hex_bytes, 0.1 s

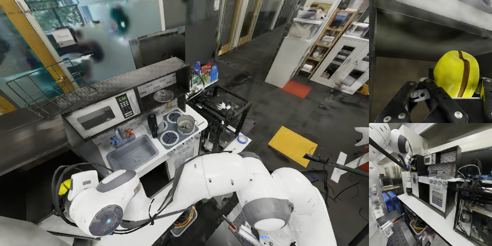R -453 567 183, -79 49 37, -43 -1 -91, 57. Camera 987, -1 74 67, 100 1 0

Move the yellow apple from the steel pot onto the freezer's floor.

7ED7FB8567F5802809CED
